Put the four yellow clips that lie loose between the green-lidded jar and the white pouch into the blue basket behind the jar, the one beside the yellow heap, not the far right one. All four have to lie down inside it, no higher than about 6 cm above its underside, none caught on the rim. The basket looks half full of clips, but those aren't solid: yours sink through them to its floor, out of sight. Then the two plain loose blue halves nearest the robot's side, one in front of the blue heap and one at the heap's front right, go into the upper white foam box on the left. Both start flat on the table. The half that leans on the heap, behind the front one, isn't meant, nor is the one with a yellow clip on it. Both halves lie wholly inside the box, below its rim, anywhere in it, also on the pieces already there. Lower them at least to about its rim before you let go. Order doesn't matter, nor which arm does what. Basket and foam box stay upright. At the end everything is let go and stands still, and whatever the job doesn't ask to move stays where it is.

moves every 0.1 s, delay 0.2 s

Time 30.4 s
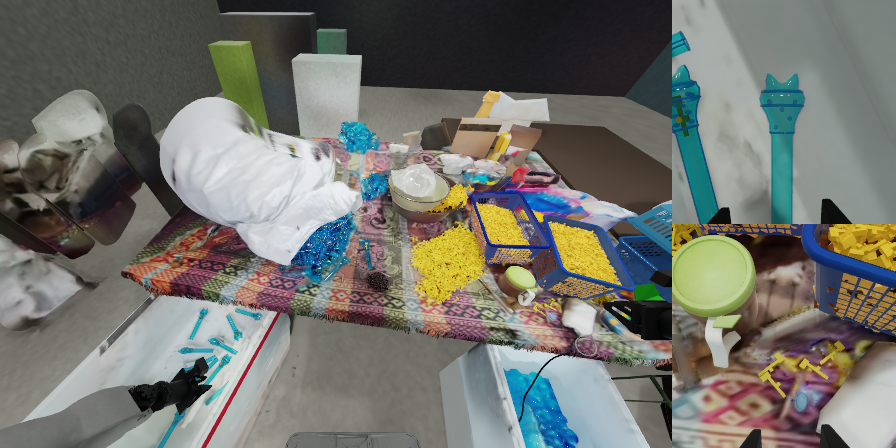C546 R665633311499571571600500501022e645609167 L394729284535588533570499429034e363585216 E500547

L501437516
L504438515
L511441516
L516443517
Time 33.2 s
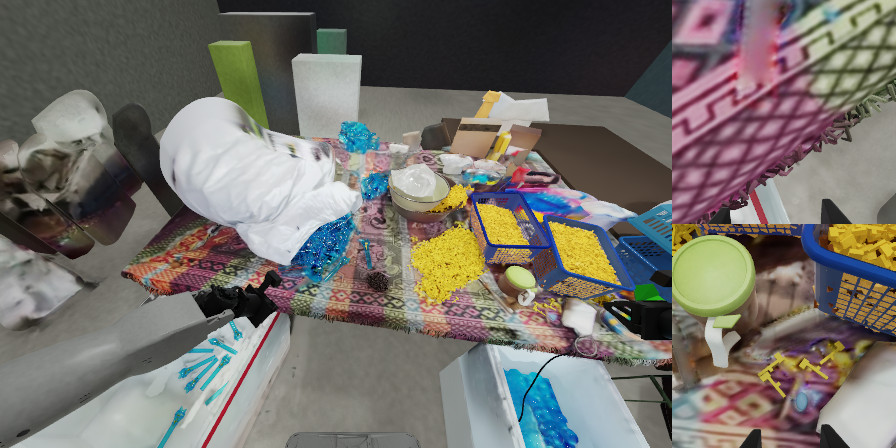C546 R665633311499571571600500501022e645609167 L453671329530587539574504433034e366589232 E500547

L523492514
L524492518e513509523
L533490524502499500500e518512529
L526488518
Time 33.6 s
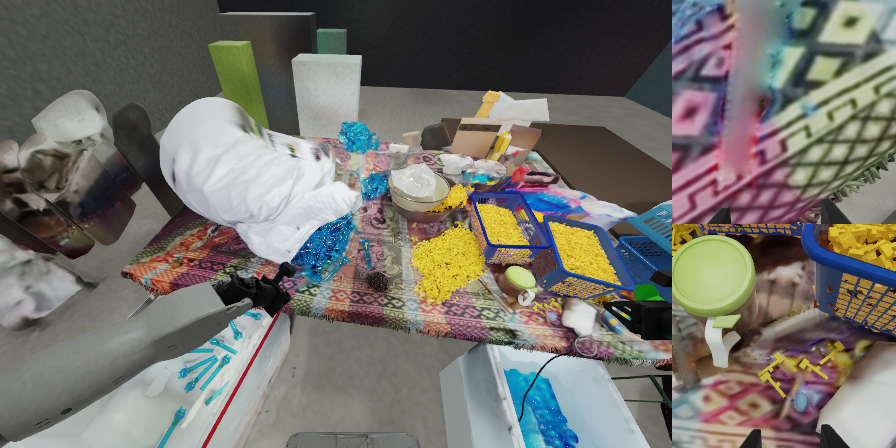C546 R665633311499571571600500501022e645609167 L462669335530587540576505435034e372596238 E500547

L525489517
L524491519
L531491522501499500500
L526490515e512499523
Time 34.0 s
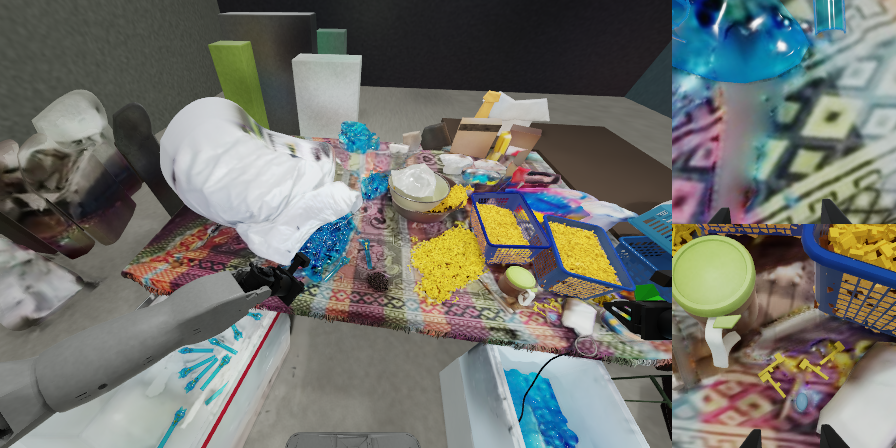C546 R665633311499571571600500501022e645609167 L471668342529586541576505435034e377600247 E500547

L525491515e511495525
L523490521502500500500
L528486529504499500500
L525489516
